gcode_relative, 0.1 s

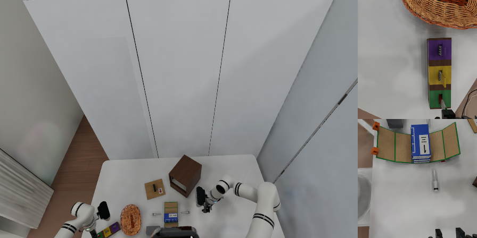R 320 -164 96, 1 24 -97, 100 0 0, 26. L 207 464 93, -9 15 -98, -87 -50 0, 2. Camera -48 -35 1271, 69 -1 -72, -4 -100 -3

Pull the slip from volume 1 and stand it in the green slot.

T1 G91 G1 X0.0 Y0.0 Z0.0 A0.0 B0.0 C0.0 S25.1
T2 G91 G1 X0.2 Y0.3 Z-2.2 A0.0 B0.0 C0.0 S0.0
